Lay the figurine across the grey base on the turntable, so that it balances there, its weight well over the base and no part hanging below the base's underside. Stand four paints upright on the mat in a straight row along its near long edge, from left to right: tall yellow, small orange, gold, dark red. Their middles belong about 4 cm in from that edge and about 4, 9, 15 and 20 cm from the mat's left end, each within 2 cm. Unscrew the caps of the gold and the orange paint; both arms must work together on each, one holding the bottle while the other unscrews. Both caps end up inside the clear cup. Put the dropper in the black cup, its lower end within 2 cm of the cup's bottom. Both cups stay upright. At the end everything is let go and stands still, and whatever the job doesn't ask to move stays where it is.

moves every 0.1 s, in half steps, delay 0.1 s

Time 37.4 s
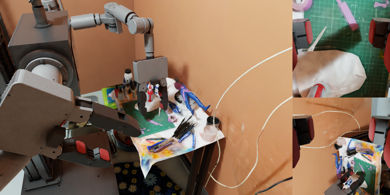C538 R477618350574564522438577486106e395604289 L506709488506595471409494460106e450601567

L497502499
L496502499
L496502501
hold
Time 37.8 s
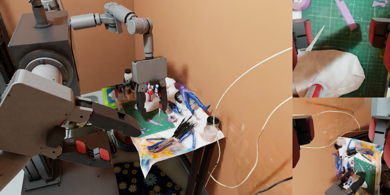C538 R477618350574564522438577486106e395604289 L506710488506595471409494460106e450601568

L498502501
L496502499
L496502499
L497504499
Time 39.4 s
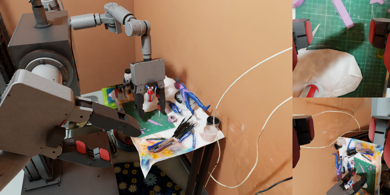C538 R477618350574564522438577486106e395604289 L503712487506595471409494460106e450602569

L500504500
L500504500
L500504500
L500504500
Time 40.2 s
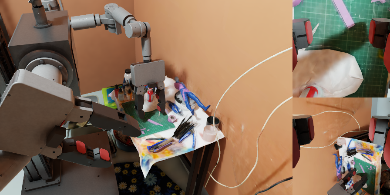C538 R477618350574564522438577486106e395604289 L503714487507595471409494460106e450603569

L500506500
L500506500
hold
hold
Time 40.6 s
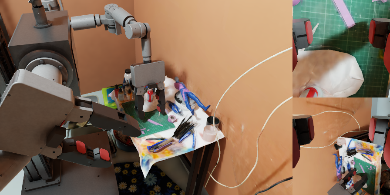C538 R477618350574564522438577486106e395604289 L503715487507595471409494460106e450603569

hold
L500498500
L500496500
L498496501
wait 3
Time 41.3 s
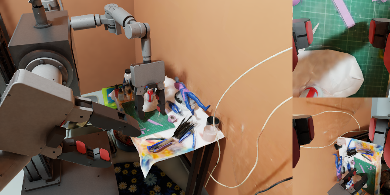C538 R477618350574564522438577486106e395604289 L503715487507595471409494460106e450603570

hold
L499500496
L498500494
L500500494
L500500494
L498500492
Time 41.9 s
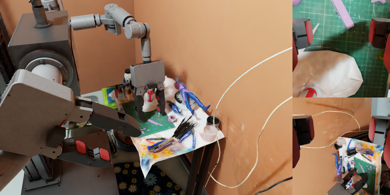C538 R477618350574564522438577486106e395604289 L503715486507595471409494460106e450603569

L498500492
L498500494
L498500494
L498500494
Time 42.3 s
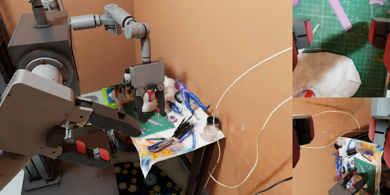C538 R477618350574564522438577486106e395604289 L502715485506595471409494460106e450603568

L499500496
L501500496
L501500496
L499500496
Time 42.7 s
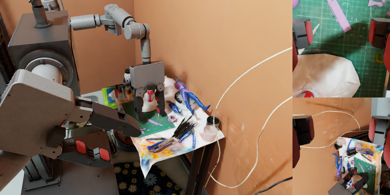C538 R477618350574564522438577486106e395604289 L502715484507595471409494460106e450603567

L499500496
L498500494
L498500494
L501500496
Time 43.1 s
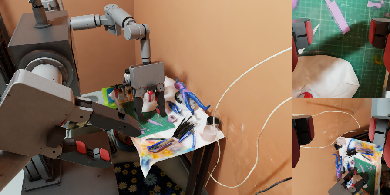C538 R477618350574564522438577486106e395604289 L502715483507595471409494460106e450603567

L500498494
L499500496
hold
hold
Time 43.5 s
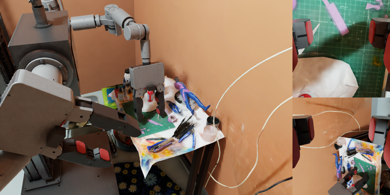C538 R477618350574564522438577486106e395604289 L502715482506595471409494460106e450602566

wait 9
L500484500
L500466500
L504456499497496497500
Re524492488 L507452496491492492500
Re529490487 L511460496488490487500
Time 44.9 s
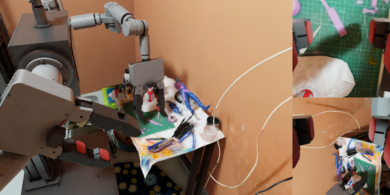C538 R477618350574564522438577486106e395604289 L502708482508595469409494458106e449600569

L515470495487488485500
L515478493487488485500
L517480493485488486500
R517496522503492501500 L515482495485488486500
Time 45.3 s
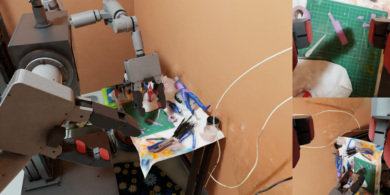C538 R477618350573564522437577486106e398603288 L505701480521590461413499451106e446598581

R536490541506486505500e549484483 L515482495487488485500
R558488553510480505500e563486481 L515484493487488485500
R573488561513476507500 L515484493485490486500e481542541
R587490553508478504500 L513486496485490486500e479554540
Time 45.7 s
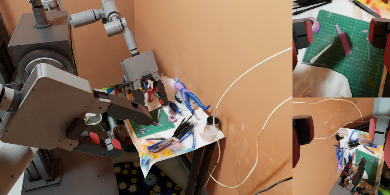C538 R486616359568565534437576482106e406600285 L508698479535582455418503443106e442602591

R597494541503484501500 L513488494487488485500
R580500530484490501500 L512486492487488485500
R561502521466496498500 L510486493487488485500
R553512521462494499500 L506486494487488485500
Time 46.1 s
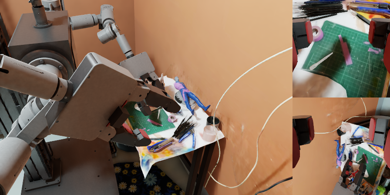C538 R505615367564568536439573471106e411589286 L510695477547573450424505435106e438614598

R549520529465490500500 L503488495485488484500e464596513
R546536540463486501500e497366572 L500490494485488484500e456606507
R544546549461480502500e514364586 L494492494487488485500
R537558558464476505500 L489490493487488485500
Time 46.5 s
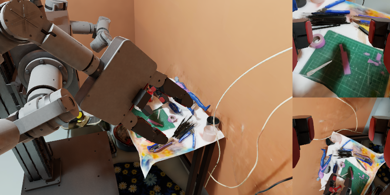C538 R516619374562575522444562446106e408560300 L510693476559561448431506428106e428635599

R528570565465472509500 L486492494487488485500
R532572570468470506500 L473500494488488487500
R538570576474466504500e570430585 L464504492486488488500e332642424
R558552578487464498500 L450508493487488485500
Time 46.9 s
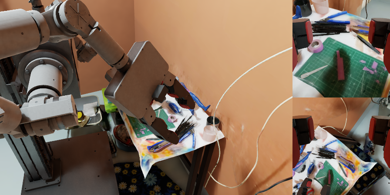C538 R524633387556582514456544422106e419540316 L506691474570549448437506422106e404665590

R576536577498464492500 L437506492489490485500
R579530580501462491500 L431508492490492486500e328526465
R575532581501462491500 L431508492490492486500
R557542589506460492500 L431508494491490486500
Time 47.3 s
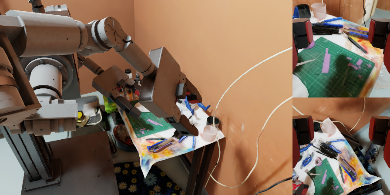C538 R540641403555579526482542411106e435536324 L493691472578535449444505417106e368677579

R540554596508460493500 L429508493491492486500
R531558599510460493500e583516518 L429508499493492485500
R523560602512458492500e590528514 L427510502494492487500
R497562597515458493500 L427512508496492489500
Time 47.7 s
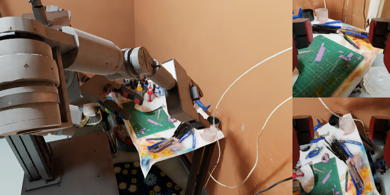C538 R550651422550573546513547413106e453539326 L478694472585524453451504413106e339671575

R470566593517458495500 L431508515498492488500
R454564588519460494500 L439508525499490490500
R444562582522462495500e581558506 L444510534498490492500
R425550569524464497500 L445512538498490494500
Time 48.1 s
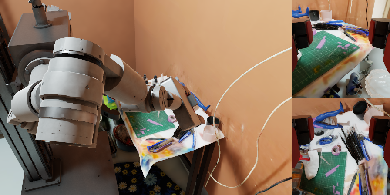C538 R545665441537563568542554427106e470548327 L465696476590516459458505410106e333666580

R404546555525466499500 L446514542501490496500
R413540550524468495500 L448512541499490496500
R425538548520470492500 L448514541499490496500
R454534541513474488500 L448514541499490498500
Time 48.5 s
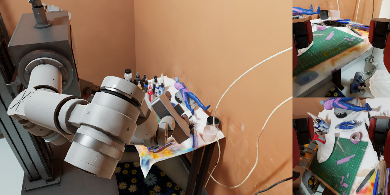C538 R527676452518549585563561452106e485565327 L452699486593512467466505406106e331662584

R476530539507476483500 L448512543499490498500
R487526540506478479500 L448512543499490496500
R487528540506478479500 L450512543499490496500e497498497
R488528537506478479500 L453512546499490496500
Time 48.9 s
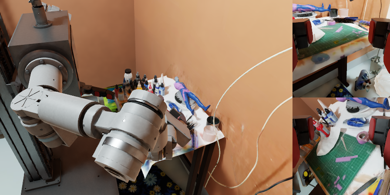C538 R524682459511543589578552465106e494574332 L442702494596511473472505404106e328660584

R488528537508480479500 L455514552499492498500
R488528537506480479500 L463512555499494498500
R488530537506478479500 L468512558499494498500
R489528539506478479500 L475510562
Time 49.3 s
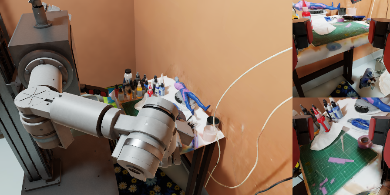C538 R523688466503539592591538481106e501585340 L433705505597509478477505403106e327658586

R488528537506480479500 L480510565
R490528536506480477500 L487510567e518486545
R490528536506478477500 L492508568e522486545
R490530536506478479500 L497508570
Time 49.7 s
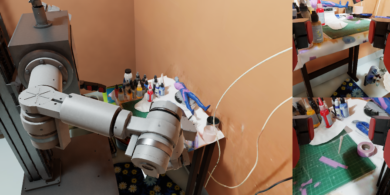C538 R521695474495536593598520498106e505595348 L428707519597509478478505403106e328655593

R488530537506480479500 L498508568
R485540546507482481500e506572534 L504508566
R483552553510482484500e502592541 L507508563
R481556548510490493500 L510506551
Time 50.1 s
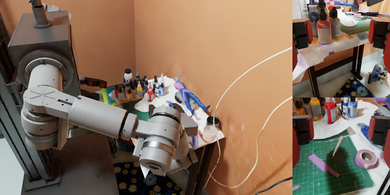C538 R519704484485533593599500516106e506609358 L428709534597509478478504403106e331650602

R481550541509498501500 L509504541
R490528522506502505500 L505502524
R498508507 L502500506e511500507
R504500501 Le510502505
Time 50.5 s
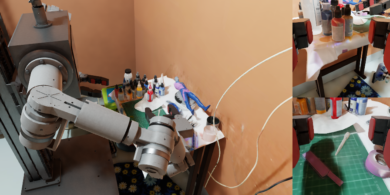C538 R515711490482530594598499519106e506621364 L430710540597509478478505403106e333648605

R504500499
hold
R504500499
hold
